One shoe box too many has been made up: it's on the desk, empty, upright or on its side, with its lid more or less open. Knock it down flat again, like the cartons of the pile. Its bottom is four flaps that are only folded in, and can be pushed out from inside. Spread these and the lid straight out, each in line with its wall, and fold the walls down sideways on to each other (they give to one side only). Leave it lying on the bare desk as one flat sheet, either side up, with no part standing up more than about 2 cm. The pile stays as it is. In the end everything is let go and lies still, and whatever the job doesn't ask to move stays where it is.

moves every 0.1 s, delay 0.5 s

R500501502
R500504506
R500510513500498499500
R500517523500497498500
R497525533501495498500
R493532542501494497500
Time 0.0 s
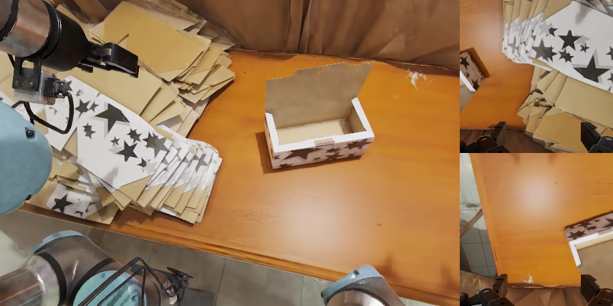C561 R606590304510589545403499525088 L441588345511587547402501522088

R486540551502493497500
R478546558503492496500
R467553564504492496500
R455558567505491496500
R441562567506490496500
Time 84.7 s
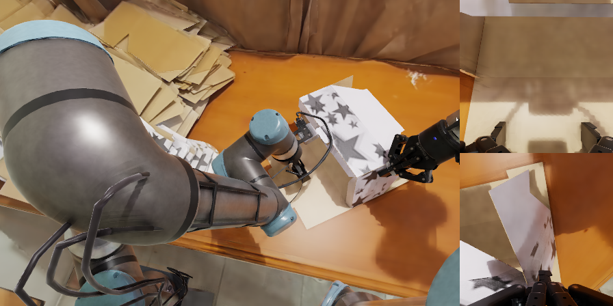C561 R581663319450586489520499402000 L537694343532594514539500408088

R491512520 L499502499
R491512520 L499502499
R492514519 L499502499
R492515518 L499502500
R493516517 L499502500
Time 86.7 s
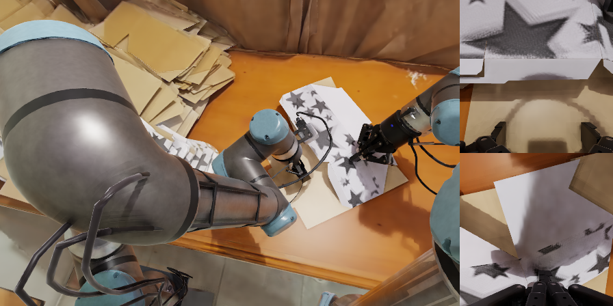C561 R572680338450586489520499402000 L537694343532594514539501408088

R498510503 L499502499
R498509502 L499502499
R498509502 L499502499
R499508502 L499502499
R499507502 L498502499
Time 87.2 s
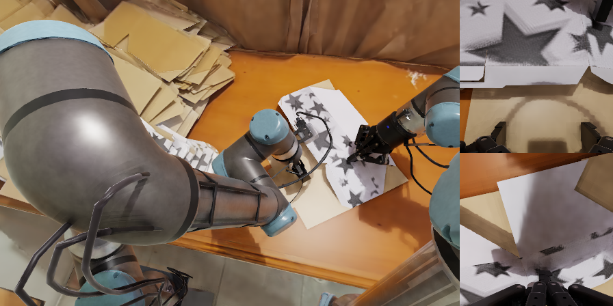C561 R572684339450586489520499402000 L537694343532594514539501408088

R499505502 L498502499
R499504501 L498502499
R499504501 L499502499
R499504501 L499502499
R499504501 L499502499
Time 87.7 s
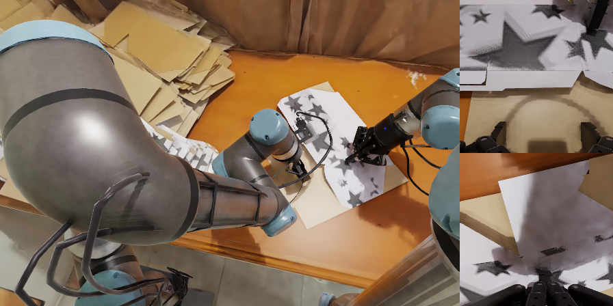C561 R572686340450586489520499402000 L537694343532594514539501408088

R499504501 L499502499
R499504501 L498502499
R499504500 L498502499
R499504500 L498502499
R499504500 L499502499
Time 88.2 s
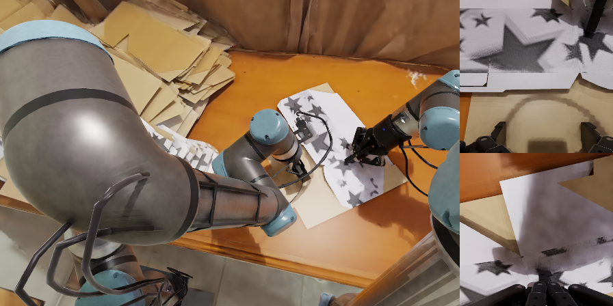C561 R572688340450586489520499402000 L537694343532594514539501408088

R499505500 L499502499
R499505501 L499502499
R499505501 L499502499
R499503501 L499502499
R499502501 L498502499
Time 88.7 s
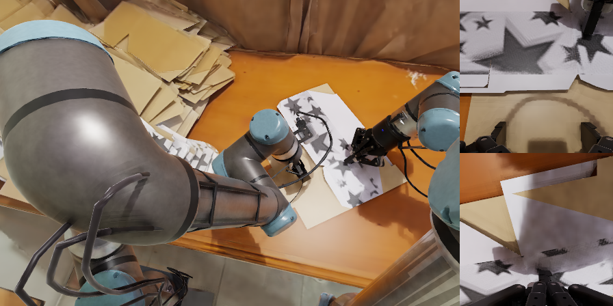C561 R572689340450586489520499402000 L537694343532594514539501408088

L498502499
L498502499
L499502499
L499502499
L499502499
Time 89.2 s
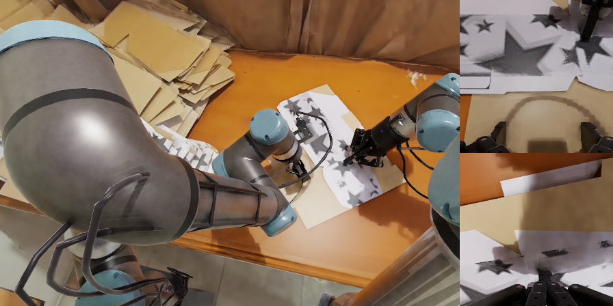C561 R571690340450586489520499402000 L537694343532594514539501408088

L499502499
L498502499
L498502499
L498502499
L499502499
L499502499
L499502499
R500494499500500500514 L499496499
R500488499500500500507 L499490499
R500482500501500500507 L498484499
R500478500501500500507 L499479500
R501475501 L501475501
R501479501 L501478501
R501478501500501500540 L501477501
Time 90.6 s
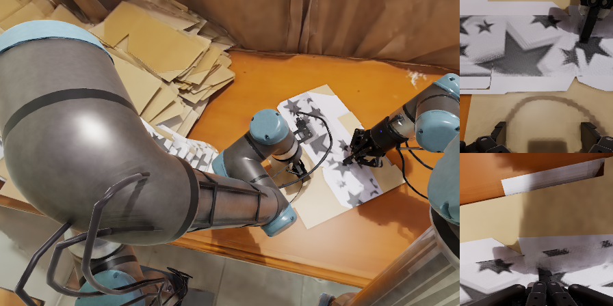C561 R571690340450586489520499402000 L537694343532594514539501408088

R501478501500501500540 L501477501
R501476501500501500540 L501475501
R501475501500500500540 L501474501
R501474501500500500538 L501473501
R501474501500500500523 L501473500
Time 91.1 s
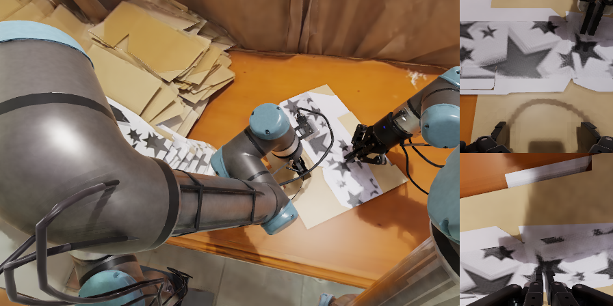C561 R571684340450586490520499402007 L536689342531594514539500408088

R501474501501500500509 L501473500
R501474501501500500509 L501473500
R501474501501500500535 L501473500
R501474501500500500531 L501473501
R501474501500500500531 L501473501
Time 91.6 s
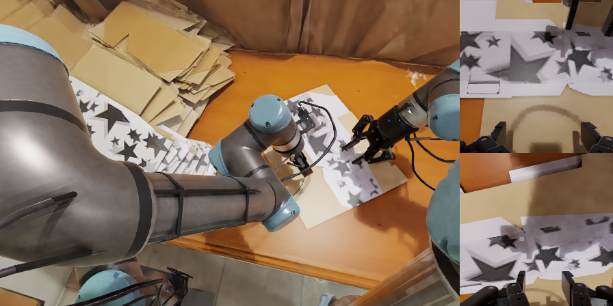C561 R571678340450586489519499402047 L536683342531594514539500408088

R501474501500500499531 L501473501
R501474501500500499521 L501473500
R501480501500500499505 L501478500
R501486501 L501484500
R501491501 L501490500
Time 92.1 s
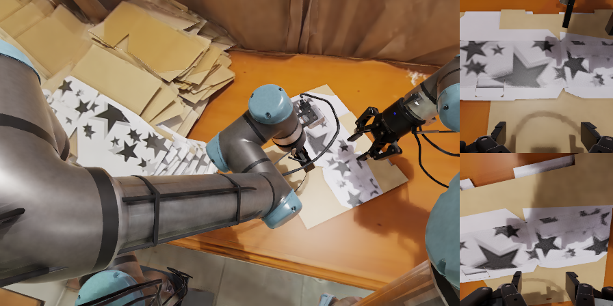C561 R571670340450586490519499402062 L536675342531594514539500408088

R501495501 L501494501
R500497501 L501496501
L501497501
hold
hold
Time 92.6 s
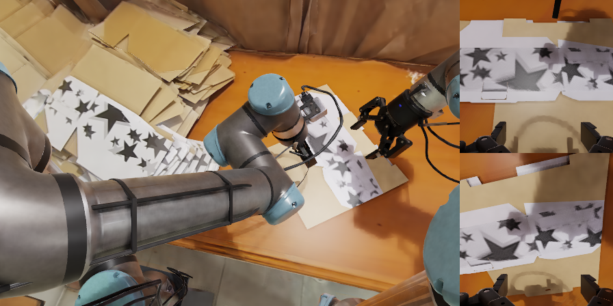C561 R571664340450586489519499402087 L536669342531594514539500408088

hold
hold
hold
hold
hold
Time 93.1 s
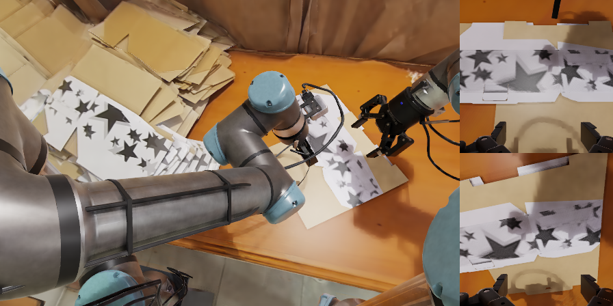C561 R571663341451586490519499402087 L536667342531594514539501408088

hold
hold
hold
hold
hold
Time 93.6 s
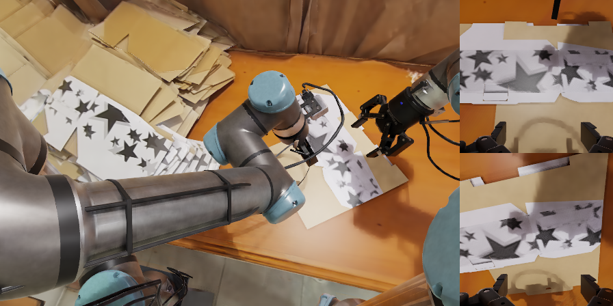C561 R571663341451586490519499402087 L536667343532594514539501408088

hold
hold
hold
hold
hold
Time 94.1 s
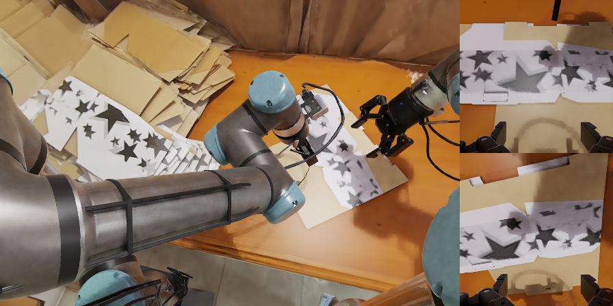C561 R571663341451586490519499402087 L536667343532594514539501408088

hold
hold
hold
hold
hold
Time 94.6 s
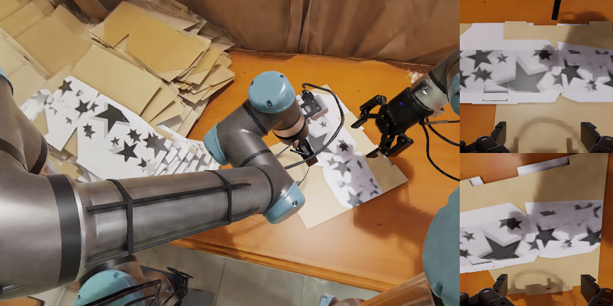C561 R571663341451586490519499402087 L536667343532594514539501408088

done
